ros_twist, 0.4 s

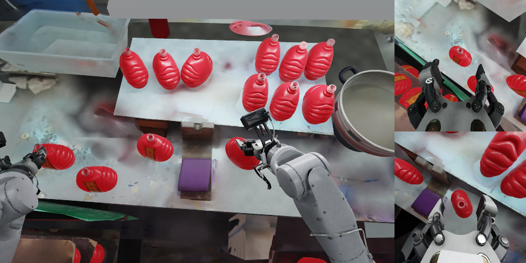R 546 -122 201, 66 33 -67, 44 -90 -1, 79. L 462 527 237, 63 39 -67, 53 -85 0, 79. Camera 245 39 923, 40 0 -92, 1 -100 0

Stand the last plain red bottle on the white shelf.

right_twist: {linear: {x: 0.001, y: 0.001, z: -0.065}, angular: {x: -0.01, y: -0.02, z: 0.00}}
right_gripper: {position: 0.056}
left_twist: {linear: {x: 0.000, y: 0.000, z: 0.000}, angular: {x: 0.00, y: 0.00, z: 0.00}}
left_gripper: {position: 0.080}
